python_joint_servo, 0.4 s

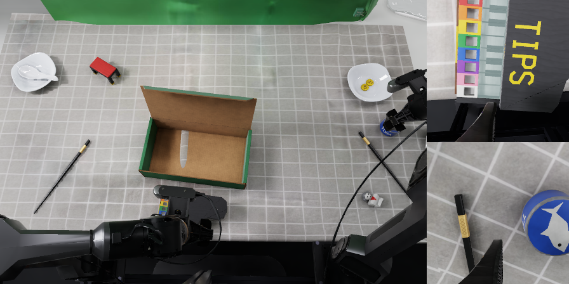R joints -30 112 -85 5 65 -57, 352 -477 74, 6 3 -100, 43 -91 0, 82. L joints -84 75 -48 9 65 -81, 61 84 103, 13 -3 -99, -10 -100 1, 78. Camera 2 2 856, 34 2 -94, 2 -100 -2
right.servo_j([-0.527, 1.953, -1.491, 0.087, 1.142, -0.989])
right.gripper.move(0.082)
left.servo_j([-1.466, 1.316, -0.841, 0.158, 1.127, -1.405])
left.gripper.move(0.078)

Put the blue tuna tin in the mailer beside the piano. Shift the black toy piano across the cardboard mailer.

right.servo_j([-0.535, 1.997, -1.485, 0.098, 1.082, -1.044])
right.gripper.move(0.083)
left.servo_j([-1.439, 1.341, -0.764, 0.166, 1.030, -1.387])
